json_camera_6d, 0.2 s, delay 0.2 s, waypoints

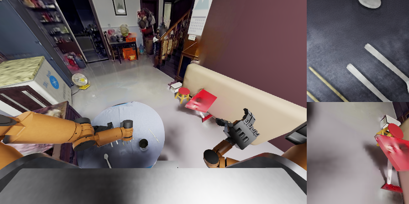R 541 137 640, -1 -12 99, -100 -1 -2, 150, tips -94 -46 167, -184 -207 116, -160 -231 111, -37 -90 43, -19 -109 35. L -467 314 816, -5 62 78, -90 32 -31, 151, tips -95 46 167, -183 207 116, -159 231 111, -37 91 43, -18 109 35. Base. Camera 911, 0 -71 -71
{"right": {"position": [0.541, 0.137, 0.640], "rotation": [-0.014, 0.992, 0.123, -1.000, -0.012, -0.017], "gripper": 0.150, "thumb": [-0.094, -0.046, 0.167], "index": [-0.184, -0.207, 0.116], "middle": [-0.160, -0.231, 0.111], "ring": [-0.037, -0.090, 0.043], "little": [-0.019, -0.109, 0.035]}, "left": {"position": [-0.467, 0.314, 0.816], "rotation": [0.440, 0.716, -0.542, -0.897, 0.318, -0.308], "gripper": 0.151, "thumb": [-0.095, 0.046, 0.167], "index": [-0.183, 0.207, 0.116], "middle": [-0.159, 0.231, 0.111], "ring": [-0.037, 0.091, 0.043], "little": [-0.018, 0.109, 0.035]}, "base": [0.000, 0.000, 0.000]}

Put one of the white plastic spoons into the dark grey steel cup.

{"right": {"position": [0.541, 0.137, 0.639], "rotation": [-0.015, 0.992, 0.123, -1.000, -0.013, -0.016], "gripper": 0.150, "thumb": [-0.094, -0.046, 0.167], "index": [-0.184, -0.207, 0.116], "middle": [-0.160, -0.231, 0.112], "ring": [-0.037, -0.091, 0.042], "little": [-0.019, -0.109, 0.035]}, "left": {"position": [-0.446, 0.320, 0.797], "rotation": [0.325, 0.699, -0.637, -0.938, 0.152, -0.312], "gripper": 0.151, "thumb": [-0.094, 0.046, 0.167], "index": [-0.183, 0.208, 0.115], "middle": [-0.159, 0.231, 0.111], "ring": [-0.037, 0.091, 0.042], "little": [-0.019, 0.109, 0.035]}, "base": [0.000, 0.000, 0.000]}
